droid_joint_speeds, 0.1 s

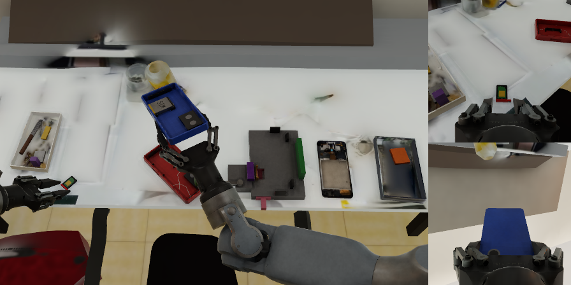R joints -4 69 -67 77 -134 -36 -43, 649 98 241, 84 46 27, -48 88 -3, 84. L joints -12 -29 81 -62 -72 0 31, 597 388 11, 53 -45 -72, -65 -76 0, 36. Camera 113 15 965, 54 0 -84, 1 -100 0

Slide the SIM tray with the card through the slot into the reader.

[0.00, 0.00, 0.00, 0.00, 0.00, 0.00, 0.00, 0.59, 0.00, 0.00, 0.00, 0.00, 0.00, 0.00, 0.00, 0.70]
